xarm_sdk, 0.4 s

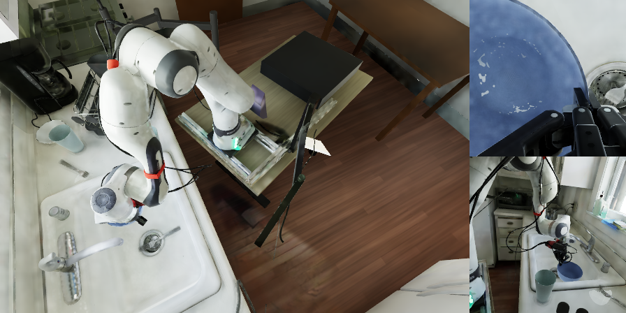R 534 14 -31, 1 -17 -99, -24 96 -16, 4. Camera 408 464 904, -34 -34 -87, -71 71 0
arm.set_servo_cartesian([533.9, 14.2, -30.6, -170.5, -1.8, -166.2])
arm.set_gripper_position(40)

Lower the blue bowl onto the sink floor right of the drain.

arm.set_servo_cartesian([542.2, 9.7, -73.2, -169.4, -0.9, -166.2])
arm.set_gripper_position(2)
